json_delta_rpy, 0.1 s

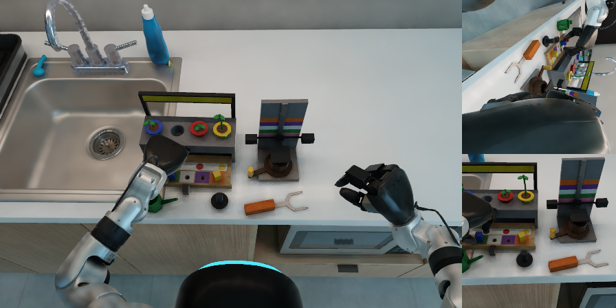R 291 -192 122, 26 80 -54, 26 48 84, 22, tips -43 70 120, -37 98 115, -61 44 48. L 356 170 39, 0 0 -100, 81 -58 0, 30, tips 39 69 123, 41 106 117, 60 45 47. Camera 2 -2 722, 51 4 -86, 5 -100 -2

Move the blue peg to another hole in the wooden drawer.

{"right": {"grip": 0.29}, "left": {"grip": 0.34}}
